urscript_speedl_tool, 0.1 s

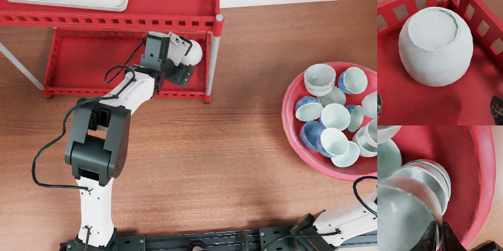R 540 763 223, -7 100 4, 72 8 -69, 4. L -25 843 493, 37 72 58, 84 1 -55, 89. Camera 899, 0 95 33, 100 0 0

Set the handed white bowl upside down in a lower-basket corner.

speedl(in_tool([0.000, 0.000, 0.000, 0.00, 0.00, 0.00]), a=5) # right
rq_move(255) # right
speedl(in_tool([0.016, 0.005, -0.009, 0.00, 0.03, 0.00]), a=5) # left
rq_move(22) # left
